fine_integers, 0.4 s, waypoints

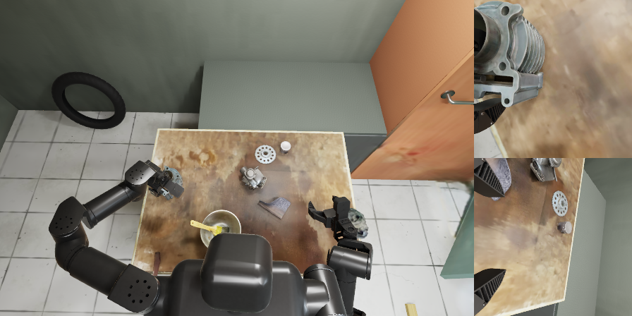R 368 -341 146, 79 20 -58, 25 -97 0, 94. L 434 351 39, 7 12 -99, -85 52 0, 53. Camera 23 3 1242, 43 0 -90, 2 -100 1
36764,-34051,14579,-26752,-3410,-13759,9440,43429,35057,3866,-14754,26376,1017,5340

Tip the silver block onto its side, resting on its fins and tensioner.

36764,-34051,14579,-26752,-3410,-13759,9440,43556,35075,4141,-14748,26356,963,1327
